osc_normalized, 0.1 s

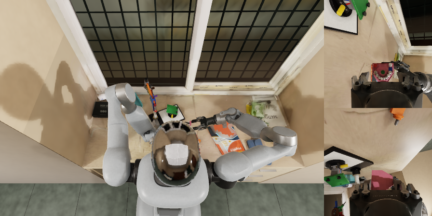R 388 -146 138, -6 91 -40, -97 4 22, 54. L 383 -119 147, 39 -80 -45, 19 -41 89, 70. Camera -151 26 1309, 50 2 -86, 0 -100 -2

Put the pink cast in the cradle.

[0.000, 0.000, 0.000, 0.000, 0.000, 0.000, 0.76, 0.005, -0.013, -0.008, 0.000, 0.000, 0.000, -0.39]
